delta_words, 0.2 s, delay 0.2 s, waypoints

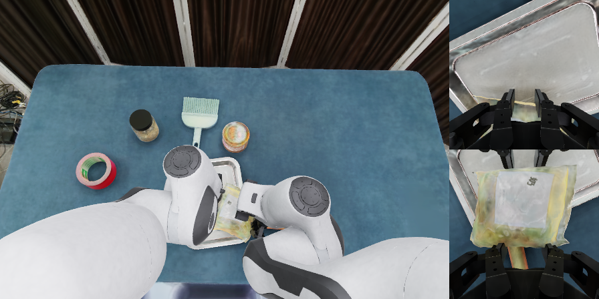R 93 791 115, -16 99 5, 28 0 96, 46. L -19 802 148, 16 99 -5, 27 1 96, 28. Camera 849, 1 93 36, 100 -1 0

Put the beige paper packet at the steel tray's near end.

R left 1 up 6 near 1 tipleft 1 L right 14 up 20 near 5 cw 1 tipright 1 close 1
